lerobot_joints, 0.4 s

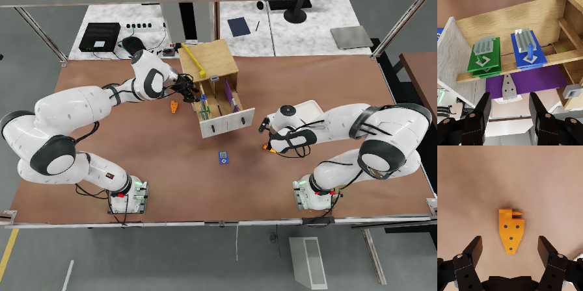R joints 23 -14 23 -169 15 156 -29, 241 -303 68, 0 0 -100, 88 -48 0, 78. L joints -25 -16 -17 -136 -41 142 -107, 390 111 341, 13 -55 -83, 99 8 10, 51. Camera -274 -8 1192, 41 1 -91, -1 -100 -2
{"right_j1.pos": 22.8, "right_j2.pos": -14.0, "right_j3.pos": 23.3, "right_j4.pos": -168.7, "right_j5.pos": 14.7, "right_j6.pos": 155.7, "right_j7.pos": -28.7, "right_grip.pos": 88, "left_j1.pos": -24.8, "left_j2.pos": -16.1, "left_j3.pos": -16.6, "left_j4.pos": -135.6, "left_j5.pos": -40.9, "left_j6.pos": 141.8, "left_j7.pos": -107.1, "left_grip.pos": 58}

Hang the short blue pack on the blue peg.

{"right_j1.pos": 22.8, "right_j2.pos": -14.0, "right_j3.pos": 23.3, "right_j4.pos": -168.7, "right_j5.pos": 14.7, "right_j6.pos": 155.7, "right_j7.pos": -28.7, "right_grip.pos": 88, "left_j1.pos": -25.7, "left_j2.pos": -19.4, "left_j3.pos": -22.2, "left_j4.pos": -133.5, "left_j5.pos": -30.9, "left_j6.pos": 136.1, "left_j7.pos": -110.2, "left_grip.pos": 58}
